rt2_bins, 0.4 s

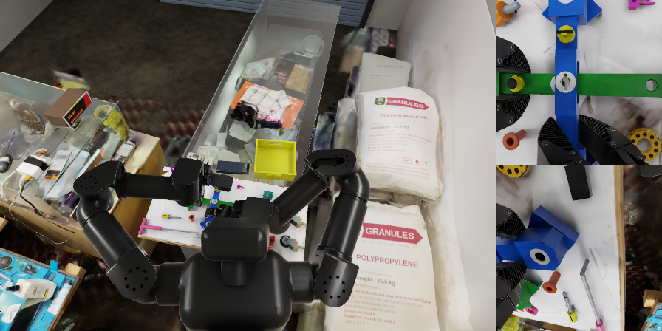R 302 98 34, 34 55 -76, 12 78 62, 26. L 365 149 38, 1 6 -100, -98 18 0, 24. Camera -159 -7 1091, 55 -3 -84, -2 -100 3

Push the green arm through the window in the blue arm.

0 128 128 128 128 128 128 255 127 122 128 128 128 128 255
